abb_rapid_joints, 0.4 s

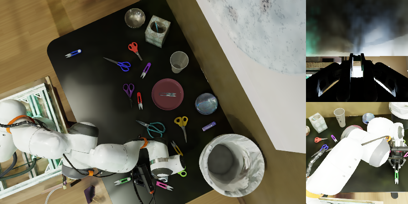R joints -35 71 -1 -65 -30 86 -25, 341 -417 22, -85 0 -53, 0 -100 0, 20. Camera 559 -240 1414, 4 12 -99, 93 -37 -1
MoveAbsJ [-35.4,71.1,-0.8,-65.4,-30.0,85.7,-25.1], vmax, fine, tool0;
g_MoveTo 20.2;

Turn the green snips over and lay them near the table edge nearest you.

MoveAbsJ [-35.3,70.5,-0.9,-66.1,-30.2,85.9,-25.4], vmax, fine, tool0;
g_MoveTo 32.7;
